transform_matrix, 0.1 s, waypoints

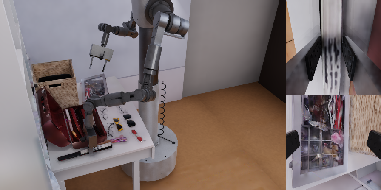R 352 -202 206, 40 35 -85, 91 -5 41, 94. L 507 464 32, 7 1 -100, 9 -100 0, 27. Base. Camera 554 1778 1303, -23 -79 -56, -96 27 0
right matrix: -0.101 0.913 0.396 0.352 0.934 -0.050 0.353 -0.202 0.342 0.406 -0.847 0.206; gripper: 0.094
left matrix: 0.994 0.085 0.066 0.507 0.085 -0.996 0.008 0.464 0.067 -0.003 -0.998 0.032; gripper: 0.027
base: 0.000 0.000 0.000

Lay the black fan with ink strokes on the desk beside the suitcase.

right matrix: -0.106 0.909 0.402 0.352 0.933 -0.049 0.357 -0.201 0.344 0.413 -0.843 0.206
left matrix: 0.993 0.097 0.070 0.506 0.096 -0.995 0.010 0.462 0.070 -0.004 -0.998 0.032; gripper: 0.040
base: 0.000 0.000 0.001
